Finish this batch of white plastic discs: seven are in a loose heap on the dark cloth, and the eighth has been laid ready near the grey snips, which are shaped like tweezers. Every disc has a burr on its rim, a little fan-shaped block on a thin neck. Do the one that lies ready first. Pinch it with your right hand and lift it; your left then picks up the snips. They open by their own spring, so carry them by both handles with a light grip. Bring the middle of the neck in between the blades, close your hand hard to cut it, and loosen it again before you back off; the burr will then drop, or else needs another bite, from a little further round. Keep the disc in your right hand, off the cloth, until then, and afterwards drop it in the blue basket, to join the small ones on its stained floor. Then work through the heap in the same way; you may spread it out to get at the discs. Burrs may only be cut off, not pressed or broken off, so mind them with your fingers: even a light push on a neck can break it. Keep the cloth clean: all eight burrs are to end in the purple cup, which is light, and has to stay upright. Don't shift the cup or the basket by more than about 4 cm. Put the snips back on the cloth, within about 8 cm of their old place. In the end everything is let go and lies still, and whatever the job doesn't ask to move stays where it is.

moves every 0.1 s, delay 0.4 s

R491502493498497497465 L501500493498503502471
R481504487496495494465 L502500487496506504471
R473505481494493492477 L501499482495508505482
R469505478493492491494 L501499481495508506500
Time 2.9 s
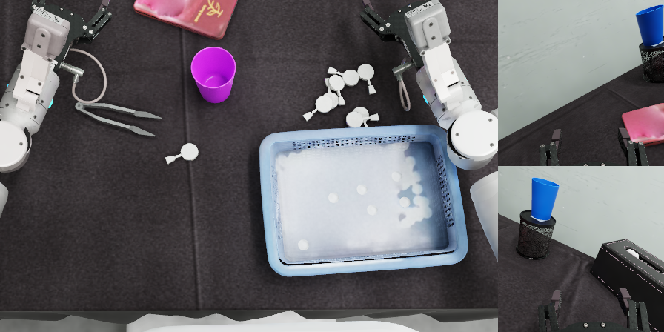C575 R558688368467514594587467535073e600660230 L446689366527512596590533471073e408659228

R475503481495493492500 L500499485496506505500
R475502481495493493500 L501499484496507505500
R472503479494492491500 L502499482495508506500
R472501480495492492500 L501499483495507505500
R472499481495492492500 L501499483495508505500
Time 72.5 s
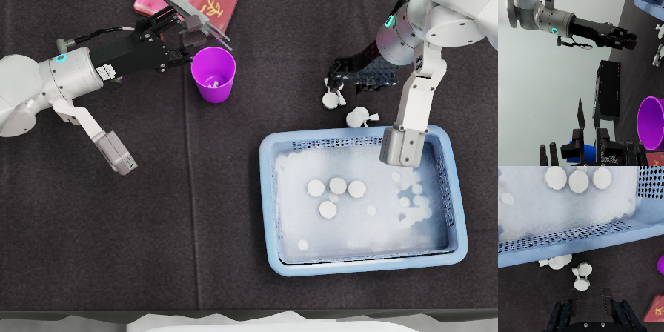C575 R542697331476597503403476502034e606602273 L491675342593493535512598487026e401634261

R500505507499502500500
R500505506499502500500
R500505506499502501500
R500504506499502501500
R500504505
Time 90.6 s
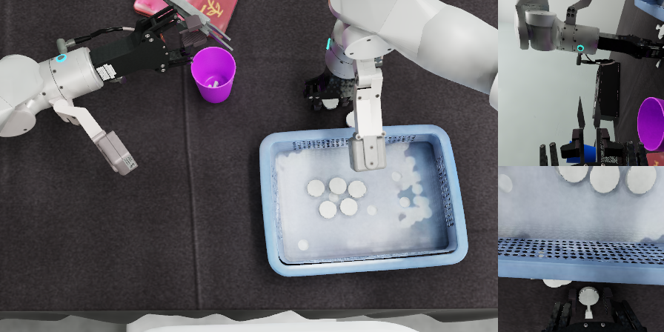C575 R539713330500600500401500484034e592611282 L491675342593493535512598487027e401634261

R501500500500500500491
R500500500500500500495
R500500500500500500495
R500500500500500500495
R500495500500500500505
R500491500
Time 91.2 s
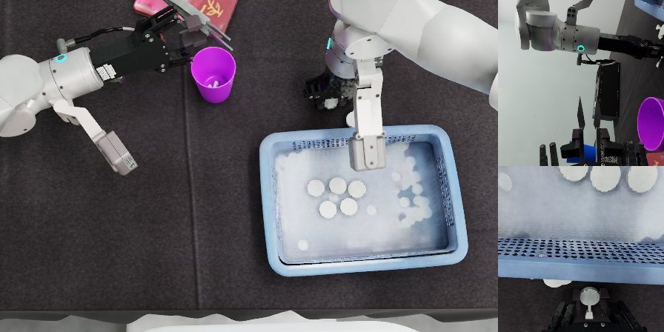C575 R539713331500600500401500484025e593611281 L491675342593493535512598487027e401634261

R496478501503504507500 L499500500
R492466501505507513500 L498500500
R494473502504506510500 L498500500
R489475501504506510500 L498501499
R482471499505507513500 L497501499
R488477501504505510500 L498501499
R485479500504505510500 L498501499
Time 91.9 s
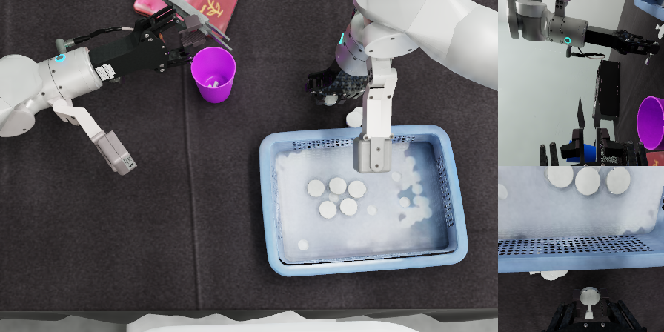C575 R538704330489599504401490491025e600608278 L491675342593493535512598487027e401634261

R476475498505507513500 L498501498
R481480498504505510500 L498501498
R480484497504505510500 L498501498
R472482496505508514500 L498501498
R481488496503505509500 L499502498
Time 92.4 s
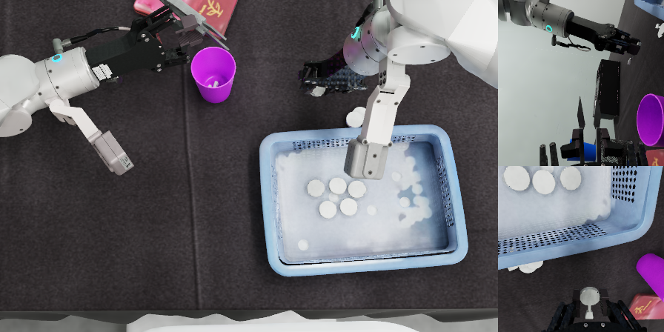C575 R529693329470595513405470501025e607606272 L489675342593493536512598487027e401634261

R481492496503505509500 L498502498
R472491497505508514500 L497502498
R469492493505508516500 L497502499
R473494493505508516500 L497502499
R477494495505508516500e506520487 L498503497
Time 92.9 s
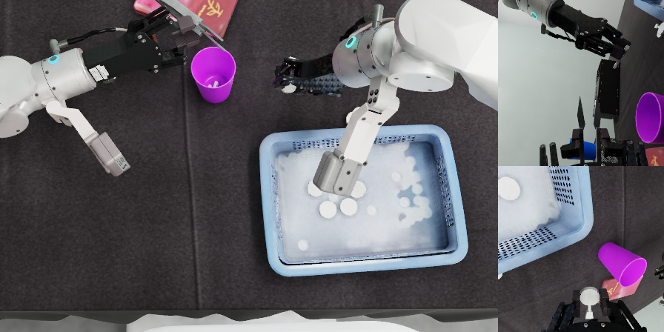C575 R518686328456587523412453508025e612609267 L489675342593493535512598487027e400634260

R480496495505508515500e505521487 L498505496
R483497495505509516500 L499507496
R485497494504508516500 L499507497
R488498495504508515500 L499506496
R489498497505509515500 L500506496
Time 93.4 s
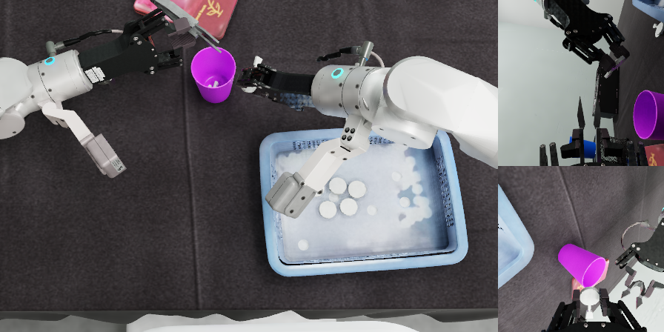C575 R505682326438568539432429515025e614616263 L487676341593493535512598487027e400634260

R494500497503505509500 L500504497
R494501496502505509500 L500505498
R493497500504507513500 L500505497500501500500
R494500497502504509500 L501504497
R495500499503505509500 L501504497
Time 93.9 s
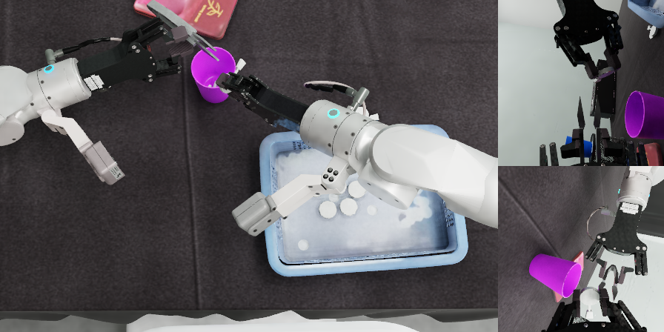C575 R499681324430547553454413517025e615624258 L486679340593493535512598487027e400634259

R493496501505508513500 L501505496
R495501498502505508500 L501504497
R496502498502504508500 L500504497
R496497502505507512500 L500505497
R497501499502504507500 L500505498
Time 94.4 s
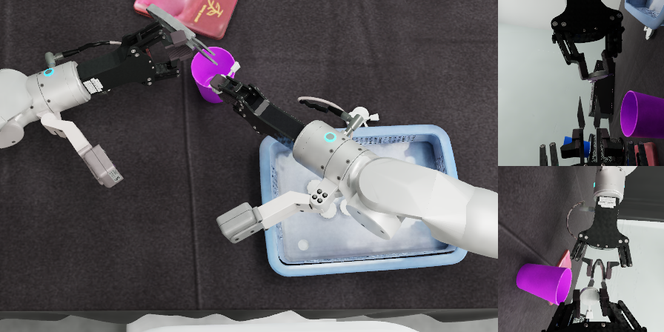C575 R496679324429528564475404514025e614631256 L486680339594493535512598487027e401635259

R498502498 L501502499
R500499502 L501501499
R501498502 L501501499
R500498502 L502501499
R500498502 L502501498
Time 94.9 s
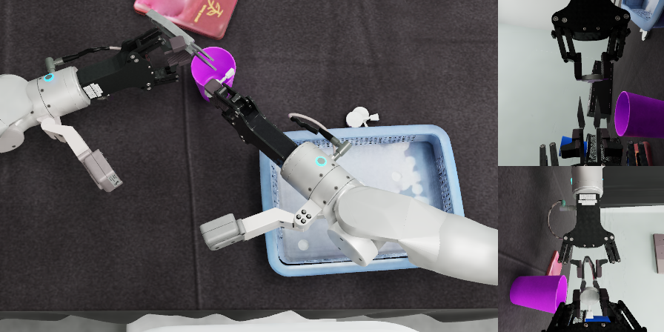C575 R494680323430518569487402512025e611637254 L486682338593493535512598487027e401636259

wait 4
R498499505
R496499511
R493500512
R492501510
R492501508
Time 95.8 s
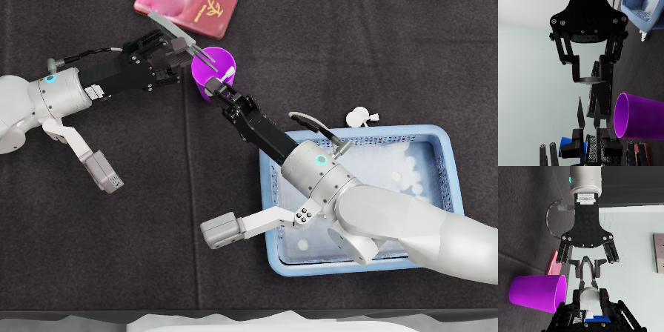C575 R494680324430518569487402512025e610638255 L486682338594493535512598487027e401636259

R493501507
R494501506
R494501505
R495501505
R495501505
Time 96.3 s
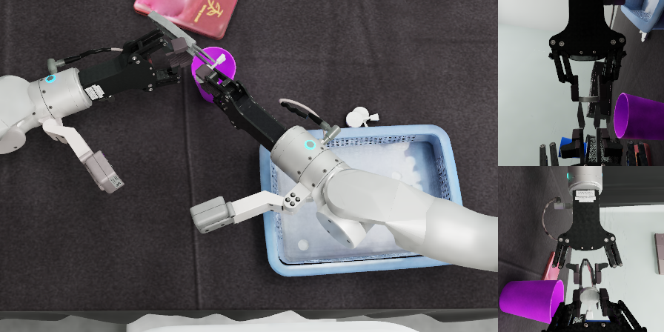C575 R491680329430517569487402512025e607639257 L486682338594493535512598487027e401636259

R496501503
R498500501
hold
hold
hold
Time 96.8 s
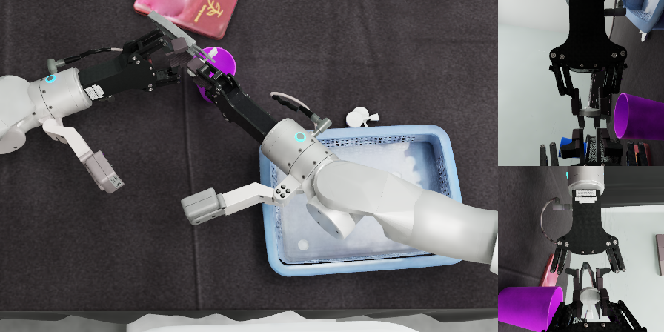C575 R488681331430517569487402512025e605640259 L486682338594493535512598487027e401636259

L500500500499500500480
L500500500499500500480
L500500500500500500488
L500500500500500500491
L500500501500500500491
L500500501500500500491
